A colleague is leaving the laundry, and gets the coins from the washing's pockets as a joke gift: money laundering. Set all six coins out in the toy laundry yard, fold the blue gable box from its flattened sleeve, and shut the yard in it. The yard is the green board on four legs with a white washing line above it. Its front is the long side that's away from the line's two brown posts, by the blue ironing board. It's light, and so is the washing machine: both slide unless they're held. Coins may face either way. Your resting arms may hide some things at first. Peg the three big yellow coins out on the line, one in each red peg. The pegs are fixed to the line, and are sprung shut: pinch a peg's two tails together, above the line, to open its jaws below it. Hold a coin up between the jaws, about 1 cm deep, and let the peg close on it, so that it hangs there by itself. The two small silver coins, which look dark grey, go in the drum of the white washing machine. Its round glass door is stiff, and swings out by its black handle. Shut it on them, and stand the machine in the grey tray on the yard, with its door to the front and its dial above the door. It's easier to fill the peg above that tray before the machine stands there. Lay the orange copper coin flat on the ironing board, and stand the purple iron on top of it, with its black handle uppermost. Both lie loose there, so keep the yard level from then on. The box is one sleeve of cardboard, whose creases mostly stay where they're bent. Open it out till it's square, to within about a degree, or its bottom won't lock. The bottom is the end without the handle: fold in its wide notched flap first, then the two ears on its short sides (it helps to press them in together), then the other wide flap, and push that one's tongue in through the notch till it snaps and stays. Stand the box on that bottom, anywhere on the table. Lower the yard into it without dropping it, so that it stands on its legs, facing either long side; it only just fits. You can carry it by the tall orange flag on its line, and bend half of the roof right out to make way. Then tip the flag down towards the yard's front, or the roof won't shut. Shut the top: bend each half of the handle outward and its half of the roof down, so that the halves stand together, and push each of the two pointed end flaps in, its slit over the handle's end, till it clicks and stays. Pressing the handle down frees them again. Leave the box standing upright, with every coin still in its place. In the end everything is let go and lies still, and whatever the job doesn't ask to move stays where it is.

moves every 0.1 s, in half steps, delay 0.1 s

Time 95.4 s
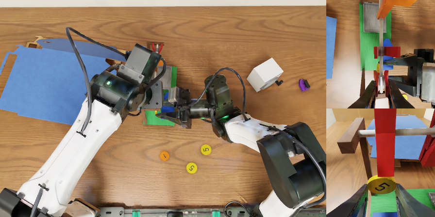C571 R494692314404528506507503600033 L491670317521591535598479495016

R490470507505498502500
R492476506
R491478504505498502500
R492476506506498504500
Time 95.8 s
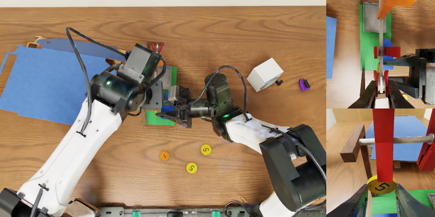C571 R494691314404528506507504600033 L491670317521591535598479495016

R492476506508498503500
R492476506506498504500
R492476506506498504500
R492476506506498504500
R492476506506498504500
R492476506506498504500
R491478504505498502500
R494484501
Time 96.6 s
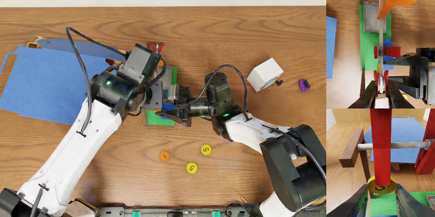C571 R493689315404527506507503600033 L491670317521591535598479495016

R495494498
hold
R498502496
hold
R498502496
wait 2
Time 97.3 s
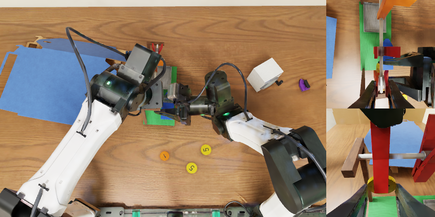C571 R493688315404527506507501600033 L491670317521591535598479495016

hold
hold
hold
hold
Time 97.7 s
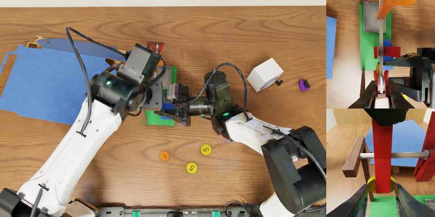C571 R493688315404527506506502600033 L491670317521591535598479495016

L504504500500500500535
L509504500500500500535
L507486501502500499518
L508464498
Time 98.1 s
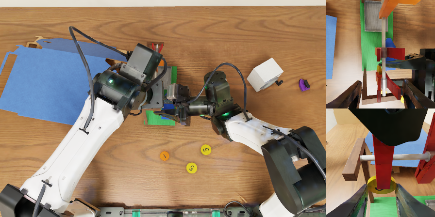C571 R493688314404527505506502600033 L491672317519592534598481496050

L509438500
L510422502505500496500
L510440502506500493500
L510462502506500493500
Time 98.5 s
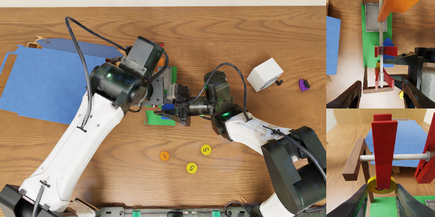C571 R493688314404527505506502600033 L491665317519592534598482496050

L507482497
L507482497
L507482497502500495500
L507482497502500495500
L507482497504500494500
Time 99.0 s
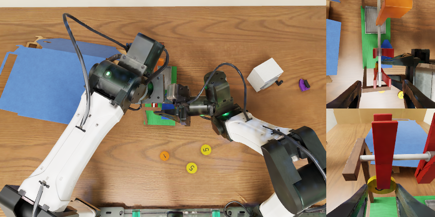C571 R493688314404527505506502600033 L491664318519592534598482496050

L507482497504500494500
L507482497504500494500
L505482497504500494500
L505482497504500494500
L506482495504500494500
L506482495504500494500
L507482497504500494500
L507482497504500494500
L507482497504500494500
L507482497504500494500
L507482497504500494500
L505482497504500494500
L505482497504500494500
L503484496
L503484496
L503484496
L503484496
L503484496
R501500502500500500514 L505480520
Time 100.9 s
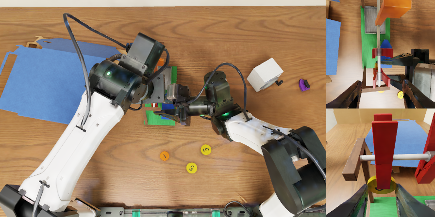C571 R493688314404527505506502600033 L491664318519592534598481496050

R501500502500500500511 L506476541
R500502500500500500505 L508482558
R499504498 L505504562495502503500
R527508496 L500518542491502504500
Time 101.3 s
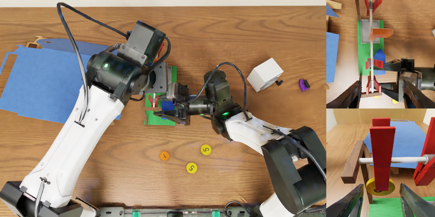C571 R492687315404527506506501600044 L494658324522590539597478495050

R553510495 L497516521493504503500
R575506491 L496512506495504503500
R587508483 L495512504
R579510476 L495514504495504503500
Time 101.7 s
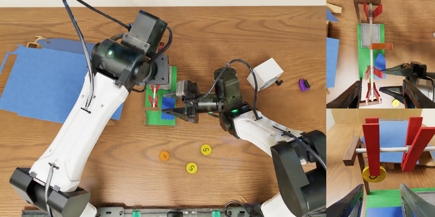C571 R500686317404527508508502600044 L494658327521590538598479496050

R575512467498494487500 L493516503495502503500
R571514458499494474500 L494516505495502503500
R553504468511494466500 L494516505495502503500
R536498487523494460500 L494516505495502503500
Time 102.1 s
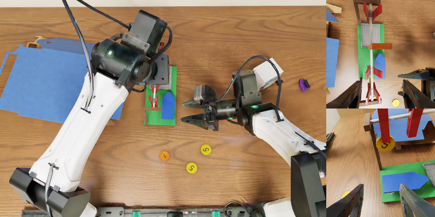C571 R513688310407537503509514599044 L494658327521590538598479495050

R529512491520498453500 L495516504495502503500
R526526490511500448500 L494516505495502503500
R527532487506502446500 L495514503
R524532484503502445500 L496512502
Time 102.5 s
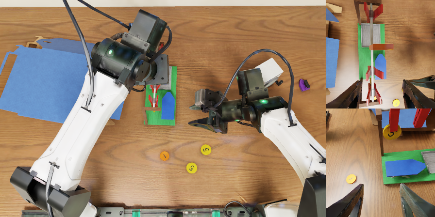C571 R518687306418557504510508599044 L494658328521590537598479495050

R525532484502504444500 L496512502
R527530483499504443500 L496512502
R529530482497506442500 L496512502
R532530483497508442500 L496512502
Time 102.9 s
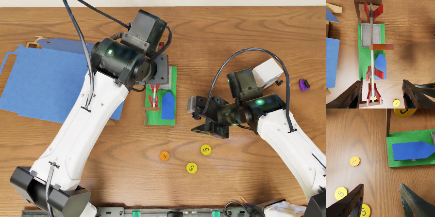C571 R520689302436577502510506599044 L494658328521590537598479495050

R533528485497510442500 L498512501
R534528484495510443500 L498508501
R535526486495512443500 L500504500
R535528486495512443500
